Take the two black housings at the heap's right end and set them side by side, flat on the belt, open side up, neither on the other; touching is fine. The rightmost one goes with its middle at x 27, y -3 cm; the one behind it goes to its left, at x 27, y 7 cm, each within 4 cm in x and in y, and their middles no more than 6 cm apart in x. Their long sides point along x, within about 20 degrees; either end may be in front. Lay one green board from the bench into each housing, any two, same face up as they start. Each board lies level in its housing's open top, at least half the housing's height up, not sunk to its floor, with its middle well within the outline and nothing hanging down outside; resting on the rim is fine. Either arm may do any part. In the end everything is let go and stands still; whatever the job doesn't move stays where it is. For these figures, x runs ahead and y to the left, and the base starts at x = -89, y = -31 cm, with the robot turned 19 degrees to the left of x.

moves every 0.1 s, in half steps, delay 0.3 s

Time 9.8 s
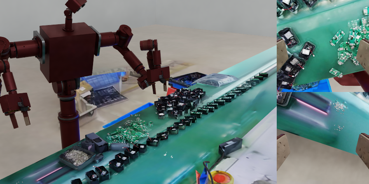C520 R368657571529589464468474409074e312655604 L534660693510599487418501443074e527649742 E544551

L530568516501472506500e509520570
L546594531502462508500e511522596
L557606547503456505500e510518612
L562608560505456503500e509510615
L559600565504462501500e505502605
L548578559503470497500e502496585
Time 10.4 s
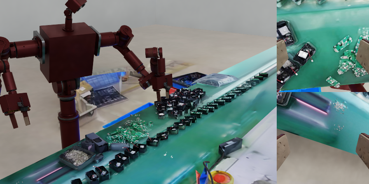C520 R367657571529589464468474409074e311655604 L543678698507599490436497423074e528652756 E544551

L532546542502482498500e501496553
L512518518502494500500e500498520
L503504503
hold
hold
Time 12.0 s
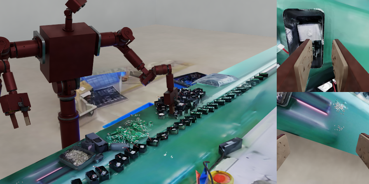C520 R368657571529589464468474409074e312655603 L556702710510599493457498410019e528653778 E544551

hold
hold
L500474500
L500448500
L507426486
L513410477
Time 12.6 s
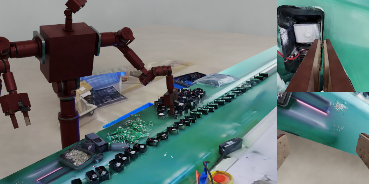C520 R368657571529589464469474409074e312655603 L555703711509599495456499410001e529652777 E544551

L525414454500514498499
L535424435500530498499
L534442440498530500499
L529454447498526500499
L516476470500514500499
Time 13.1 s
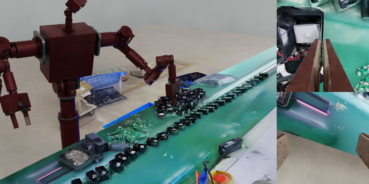C520 R368657571529589464469474409074e312655603 L561682703510599494447500415001e536646768 E544551

L504492491
hold
hold
hold
hold
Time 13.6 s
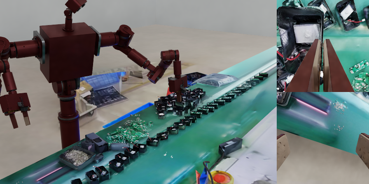C520 R367657571529589464468474409074e311655604 L565676695509599492437499423001e540640758 E544551

L501502494e499500496
L502510479500502502499e501496485
L504520462499504504499e502490473
L506528445499504506499e502486461
L510534434502504508499e501480449
L515534429501504506499e501474440
L521534428501502504499e499470439
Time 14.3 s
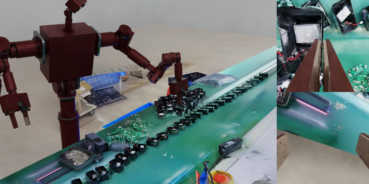C520 R368657571529589464468474409074e311655604 L565680690506600492436498423001e540639755 E544551

L526532429e499466437
L533526434e497464437
L539520443499498496499e496462442
L543512452499496494499e493464448
L543506462499496494499e492466453
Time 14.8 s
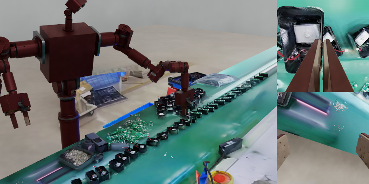C520 R368657571529589464468474409074e312655603 L572690671502600493435496425001e540631739 E544551

L541502471498496492499e494470462
L533498481499498494499e494478475
L520496489e497488484
L507498494e499496496
hold
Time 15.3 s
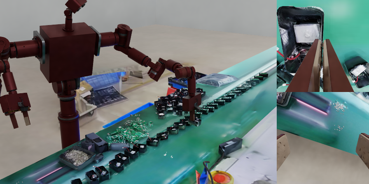C520 R368657571529589464468474409074e312655603 L582692662507599493437499422001e538623728 E544551

hold
hold
hold
L500512500500500498499
L500524500
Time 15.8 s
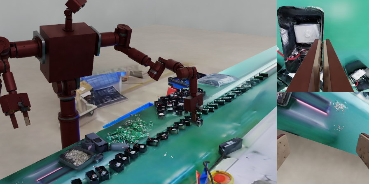C520 R368657571529589464468474409074e312655603 L583692661507599493437499423001e538622725 E544551

L502526498
L502528500
L500528500
L500530500
L500520498
L498516498
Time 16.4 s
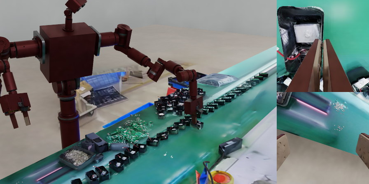C520 R368657571529589464468474409074e312655603 L584698661508599492437499422001e536623724 E544551

L500520500e496508501
L500514500500500498517
L498504500500500498517
L498502500500500500506
L500500500
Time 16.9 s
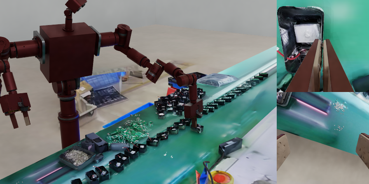C520 R368657571529589464468474409074e312655603 L584703660509599492437499423011e535624723 E544551

hold
hold
L500472500
L500444502
L482426510502514500520
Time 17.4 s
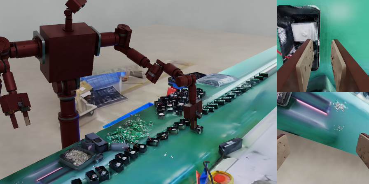C520 R368657571529589464468474409074e312655603 L583703660509599492437499423017e535625724 E544551

L461420519502530502520
L441428529502534502505
L426436535504534501500
L433452533504534501500
L448462526504534501500
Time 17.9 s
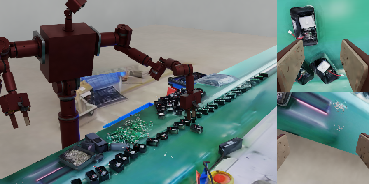C520 R368657571529589464468474409074e312655604 L577687662508599492426500433037e540623731 E544551

L474480514502518502500
L495494503
hold
hold
hold
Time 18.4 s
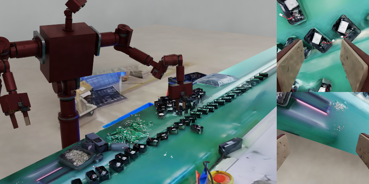C520 R368657571529589464468474409074e312655603 L564677668505600493412501453037e543626740 E544551

L489510505502504500500e497506503
L460534513506516499500e490526512
L424562527508532498500e481550525
L394580541508542500500e474566538
L373586554509546502500e467572548
L364578562507548505500e462570553
L372562563504544507500e464562553
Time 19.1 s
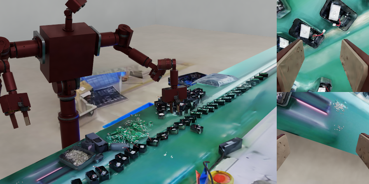C520 R368657571529589464468474409074e312655603 L549688673504600496404503472037e540634744 E544551

L395544554501534506500e469546546
L434526537501520504500e480528529
L475510516500508502500e492510512
L495502503
hold
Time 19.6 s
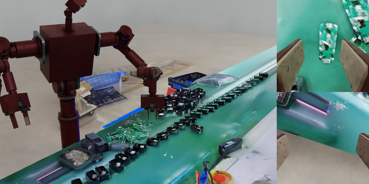C520 R368657571529589464468474409074e312655603 L520702687499600499400499506037e533647754 E544551

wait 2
L503510493
L503520487
L505522485
L504522483
L504522483
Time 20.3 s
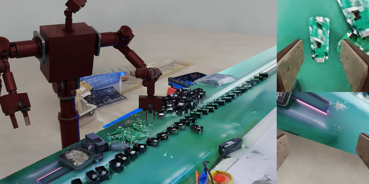C520 R368657571529589464468474409074e312655603 L520704687499600499400499506037e532648756 E544551

L503518485
L501518494
L500518498
L500510500500500500478
L500502500500500500478
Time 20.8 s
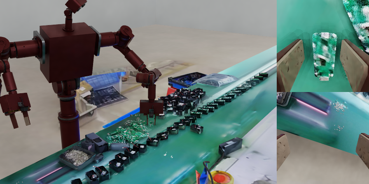C520 R368657571529589464468474409074e312655603 L522709683499600499400499506037e531649753 E544551

L500500500500500500493
hold
hold
hold
L505478505
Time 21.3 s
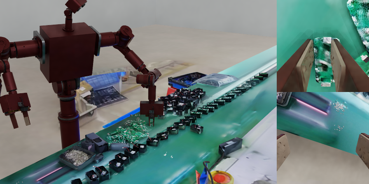C520 R368657571529589464468474409074e312655603 L522711683500600499400500506016e531648753 E544551

L508456510
L530436498498484498500
L554424484493470497500
L572426474491468498500
L581434470493468497500
L570446475493466495500
L555456480493466495500
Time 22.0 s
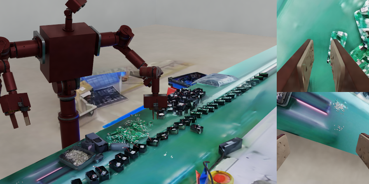C520 R368657571529589464468474409074e312655603 L532695681501600496400501490016e535645752 E544551

L530478489496482499500
L509494496
hold
hold
hold
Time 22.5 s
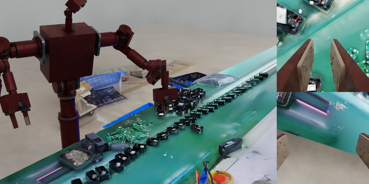C520 R368657571529589464468474409074e312655603 L543687677504600492405502469016e538640749 E544551

L488504503502504500522
L477508507502508500522
L475510507502510502505
L475512507502510502500
L475510507502510502500
L473510508502512502500
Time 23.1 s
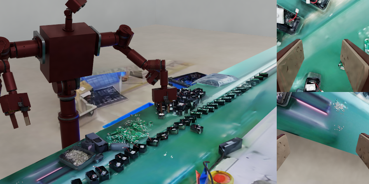C520 R368657571529589464468474409074e312655603 L541687678504600492404502473038e537640749 E544551

L475510507502510502500
L477512509502510502500
L477516507502510500500
L477518507502510500500
L475516507502510502500
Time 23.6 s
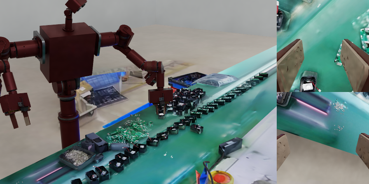C520 R368657571529589464468474409074e312655603 L534690680503600494402502483038e536642750 E544551

L477516507502510502500
L477516507502510502500
L479516507502510502500
L486510503502506500500
L490512502502506500500
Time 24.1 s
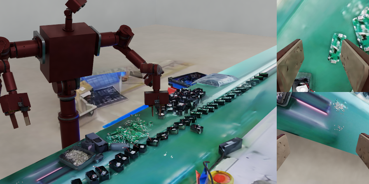C520 R368657571529589464468474409074e312655603 L528695682501600496400501492038e535644751 E544551

L490518502502508502500
L489520504502508502500
L491516504500506500500
L493514504500506500500
L492514502502506502500
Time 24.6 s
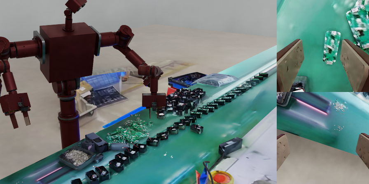C520 R368657571529589464468474409074e312655603 L525698682500600498400500500038e533646751 E544551

L492514502502504502500
L494512501500504500500
L495510503500504500500
L497506503
L498506500
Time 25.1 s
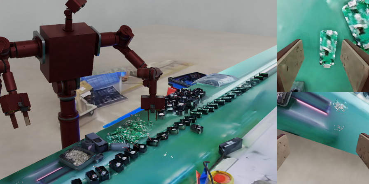C520 R368657571529589464468474409074e312655603 L523702683500600499400500504038e533647752 E544551

L498508500
L498508500
L500508500
L500508500
L500506500
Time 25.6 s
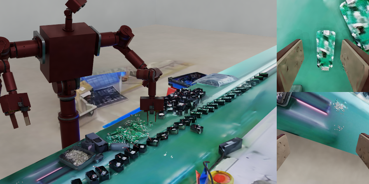C520 R368657571529589464468474409074e312655603 L522704683500600499400500505038e532647752 E544551

L500504500
L500504500
L498506500
L498506500
L500504500
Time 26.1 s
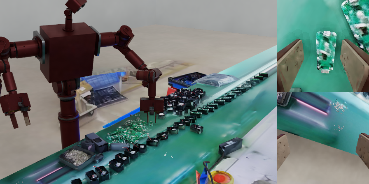C520 R368657571529589464468474409074e312655603 L522705683500600499400500505038e532648753 E544551

L500504500
L500506500
L500506500
L498504500
L498504500
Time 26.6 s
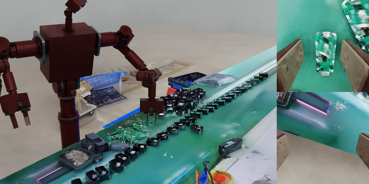C520 R368657571529589464468474409074e312655603 L522707683500600499400500505038e531648753 E544551

hold
hold
hold
hold
hold
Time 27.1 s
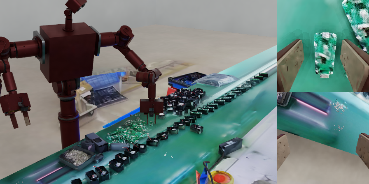C520 R368657571529589464468474409074e312655603 L522708683500600499400500505038e531649753 E544551

L500502500
L500504500500502500500
L498504500
L498504500
L498504502
L498504500
L498506500500502500500
L498504500
L498504500
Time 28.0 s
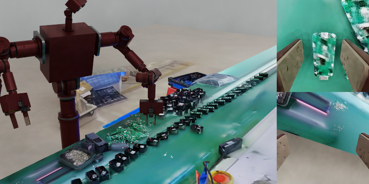C520 R368657571529589464468474409074e312655603 L521709683500600499400500506038e531649754 E544551

hold
L500504500
L500504500
L500504500
L500506500
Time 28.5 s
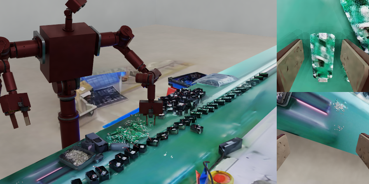C520 R368657571529589464468474409074e312655603 L521710684500600499400500507038e531649754 E544551

L500506500
L500504500
L500504500
L500506500
L500506500
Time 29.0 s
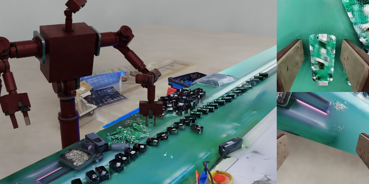C520 R368657571529589464468474409074e312655603 L521711684500600499400500507038e530649754 E544551

L500506500
L500500500
L500500500
L500500500
L500498500
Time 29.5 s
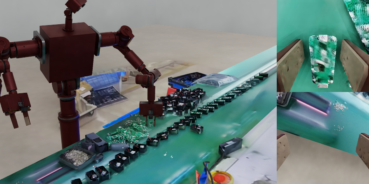C520 R368657571529589464468473409074e312654603 L521712684500600498400500507038e530650754 E544551

L498496502
L498498500
L500500500500500500478
L502500500500500500478
L505478505500500500491
L508456510500500500491
L532436497498484498491
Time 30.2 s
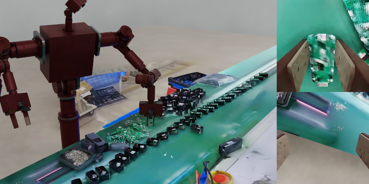C520 R368657571529589464468473409074e312654603 L521711684500600499400500507025e531649754 E544551

L554422484493470497490
L570426475493468497490
L582436470493468497490
L572448472493466495490
L557458480493466495490
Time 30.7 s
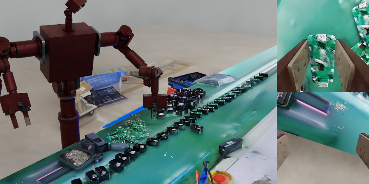C520 R368657571529589464469473409074e312654603 L530696682501600496400501491025e534645753 E544551

L528478490496482499490
L507492496
hold
hold
hold
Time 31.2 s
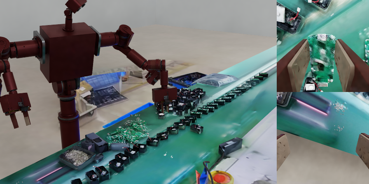C520 R368657571529589464468473409074e312654603 L542686678505600492405502469025e538640749 E544551

L505504495500498500490e502498498
L517512484500492502490e504492491
L531524471498484502490e506482482
L548528459498476502490e511474475
L568530455498472502490e511466467
L586528455496466499490e513462465
L601522458493462495490e511460467
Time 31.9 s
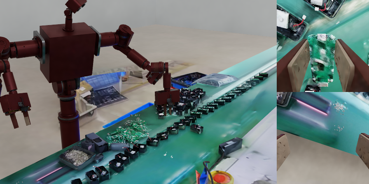C520 R368657571529589464469473409074e312654603 L549691673504600492409500459025e539636746 E544551

L611514466491462494490e511458467
L613504476490464492490e510460471
L605496486490468492490e507464474
L584490492492474491490e504474481
L551492497495484495490e501484487
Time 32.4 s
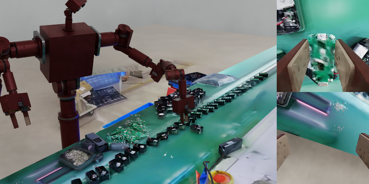C520 R368657571529589464469473409074e312654603 L576697663511599488428500431025e542627739 E544551

L518496498e501492496
hold
hold
hold
hold
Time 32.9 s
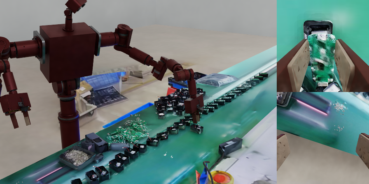C520 R368657571529589464469473409074e312654603 L587696662516598486437499423025e542623735 E544551

L509508496500502500490
L517516494502506500490
L519518494502506500490
L517516492500504500490
L507520496
L502524498
L500516500500500500514
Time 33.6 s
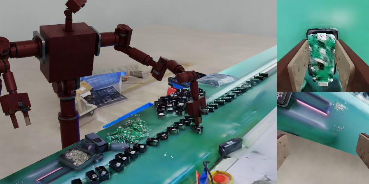C520 R368657571529589464469473409074e312654603 L591699662516598486434500425025e541622731 E544551

L498504500500500500514
L500500500500500500505
hold
hold
hold
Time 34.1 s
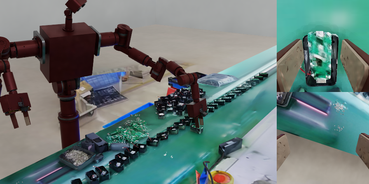C520 R368657571529589464469473409074e312654603 L592701660516598485434499425038e540622730 E544551

L500472500
L500444500
L483428514500486502500
L464418524501472506500
L447426540504470507500
L432434545504468507500
L441450541504468509500
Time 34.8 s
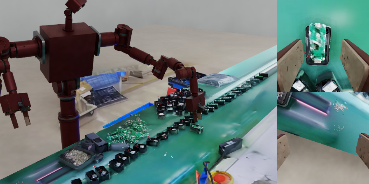C520 R368657571529589464468473409074e312654603 L586688663514598488442498418038e544620735 E544551

L452460535502468510500
L475480518501482504500
L495496505
hold
hold
